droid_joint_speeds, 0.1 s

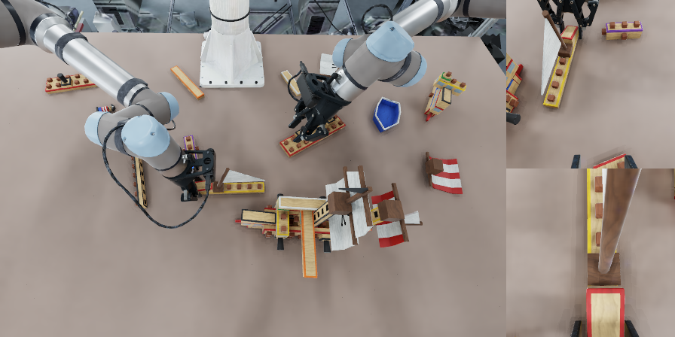R joints 39 -47 68 -63 120 -24, 549 -117 18, 0 18 -98, 100 -1 0, 47. L joints -39 -109 -102 -128 -121 5, 436 177 146, 8 -44 -89, -99 -16 -1, 48. Camera 803 7 704, -42 7 -91, 6 100 5

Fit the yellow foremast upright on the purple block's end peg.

[0.00, 0.00, 0.00, 0.00, 0.00, 0.00, 0.46, 0.00, 0.00, 0.00, 0.00, 0.00, 0.00, 0.46]
